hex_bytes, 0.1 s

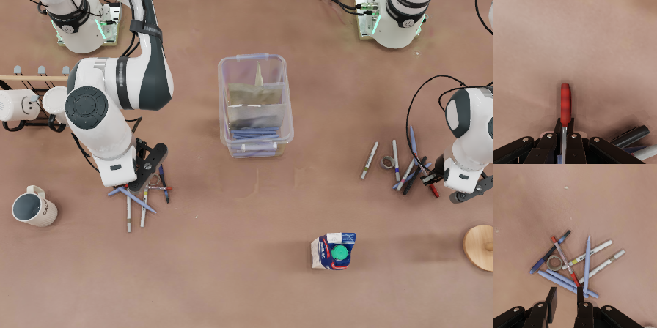R -299 883 304, -8 100 1, -49 -3 -87, 26. L 519 1046 332, 0 100 0, -90 0 -43, 8. Camera 1059, -2 94 35, 100 2 0

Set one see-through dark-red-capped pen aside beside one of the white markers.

7BE86482E803824843B41805818775800800800FFF
